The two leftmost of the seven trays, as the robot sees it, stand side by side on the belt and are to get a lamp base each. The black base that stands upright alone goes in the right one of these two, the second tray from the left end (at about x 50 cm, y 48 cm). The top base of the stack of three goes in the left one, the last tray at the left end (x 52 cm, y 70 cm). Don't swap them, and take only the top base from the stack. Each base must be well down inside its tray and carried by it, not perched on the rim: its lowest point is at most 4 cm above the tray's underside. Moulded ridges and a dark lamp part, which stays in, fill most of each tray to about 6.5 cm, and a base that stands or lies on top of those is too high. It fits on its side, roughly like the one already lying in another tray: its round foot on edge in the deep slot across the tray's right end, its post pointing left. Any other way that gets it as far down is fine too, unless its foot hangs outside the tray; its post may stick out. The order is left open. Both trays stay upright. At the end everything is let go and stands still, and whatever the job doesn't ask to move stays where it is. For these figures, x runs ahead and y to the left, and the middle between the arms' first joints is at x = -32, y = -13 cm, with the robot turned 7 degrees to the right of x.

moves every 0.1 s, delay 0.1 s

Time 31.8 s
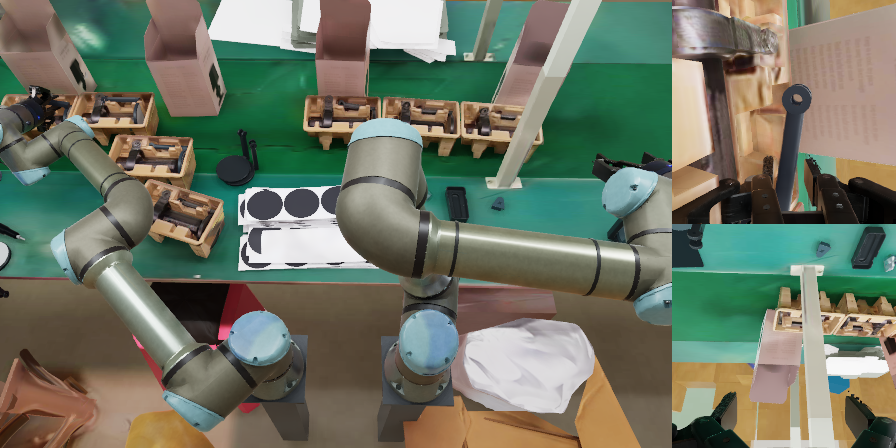C559 R637698409501553585400500501087 L289775532506550586510414549028

hold
L501504500
L501503500
hold
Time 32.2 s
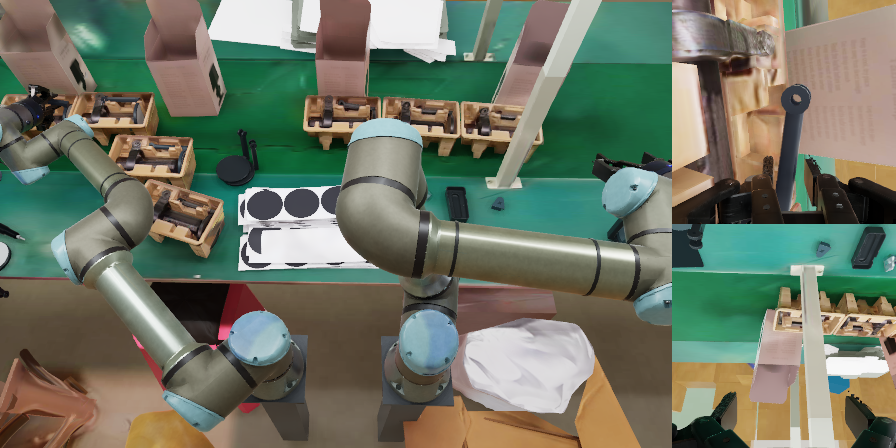C559 R637698409501553585400500501087 L289775532506550586510414549028

L500497500
L500495496
L500492493
L498481483
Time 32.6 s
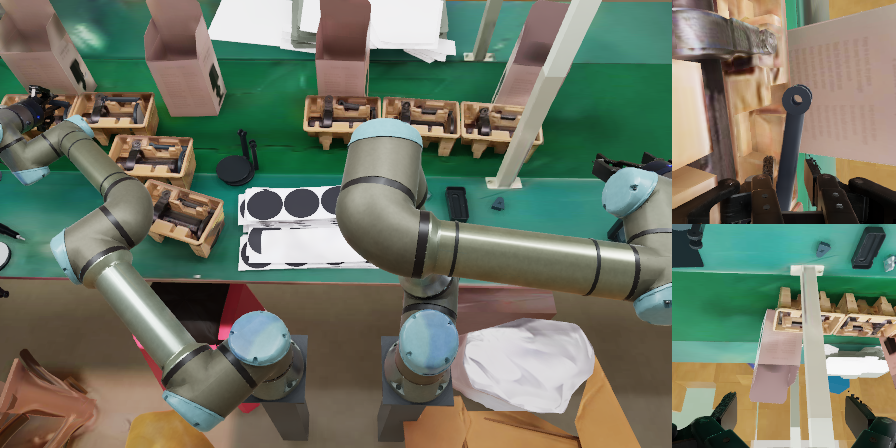C559 R637698409501553585400500501087 L289774531506550586510414550028

L497472476
L497458470
L498451470
L498447470500500500532
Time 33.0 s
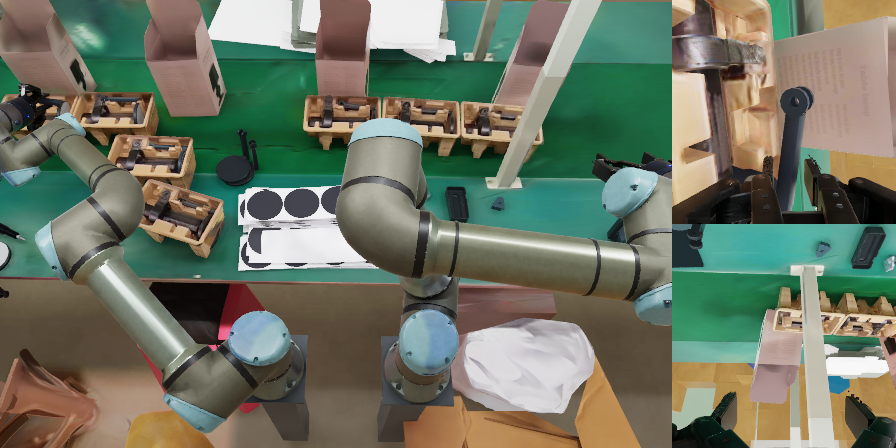C559 R637698409501553585400500501087 L288762522506550586510414549028

L498449470500500500532
L498461477500500500531
L498474483500500500520
L499489492500500500508
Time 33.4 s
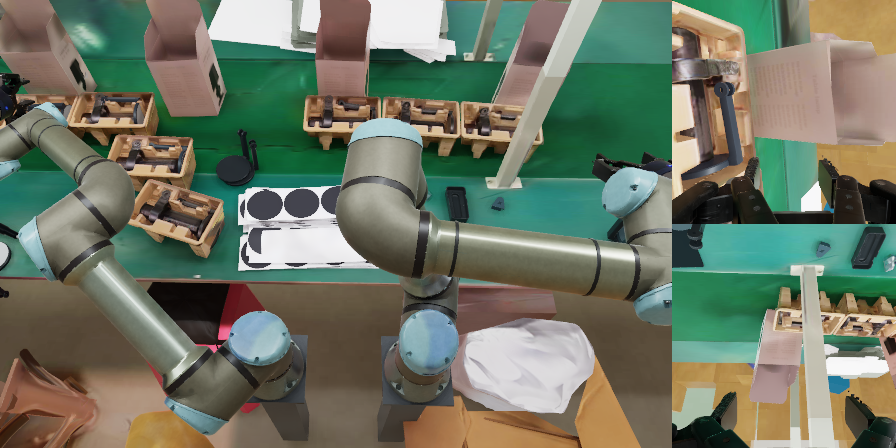C559 R637698409501553585400500501087 L287747514506550586510414549060

L499495496
hold
hold
hold
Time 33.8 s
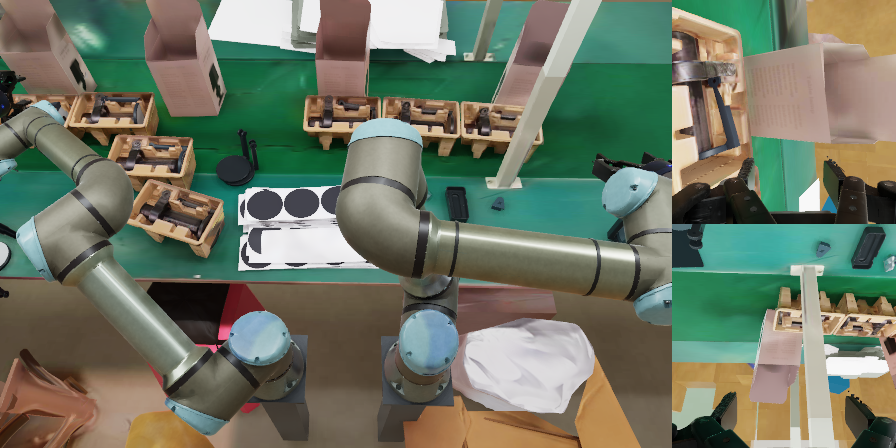C559 R637698409501553585400500501087 L287746513506550586510414549060

hold
hold
hold
hold
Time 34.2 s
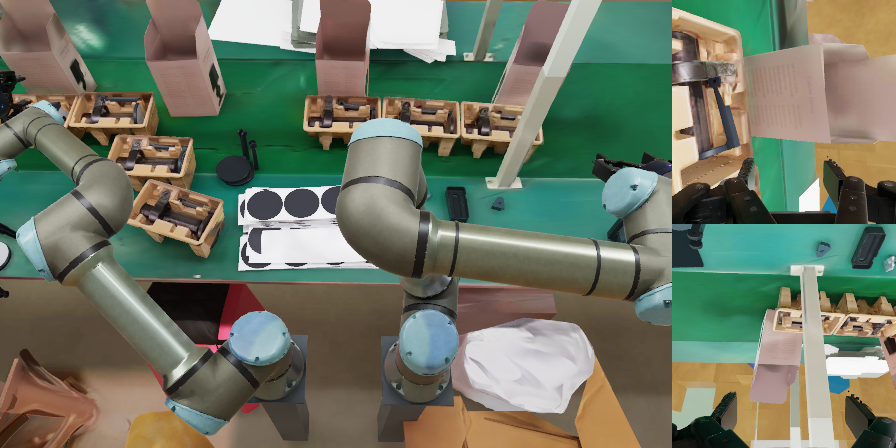C559 R637698409501553585400500501087 L287746513506550586510414549060

hold
hold
hold
hold
